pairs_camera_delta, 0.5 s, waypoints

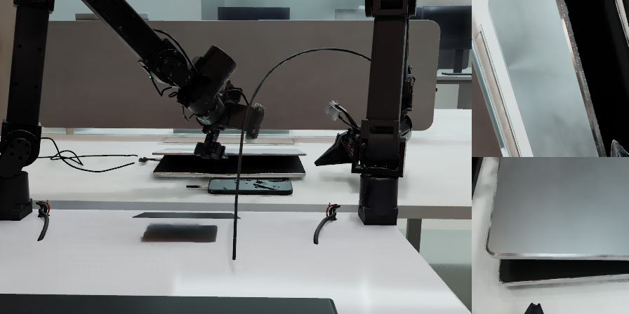R 181 11 1185, -86 47 18, 9 -20 98, 0. L -15 -47 1166, 34 40 85, -26 91 -32, 88. Camera 292, 0 -98 -21

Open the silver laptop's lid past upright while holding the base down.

R: position x=+0 y=+0 z=+0 rotation rx=+0.0 ry=+0.1 rz=-0.8 | L: position x=+0 y=+4 z=+3 rotation rx=+2.3 ry=-2.2 rz=-2.3
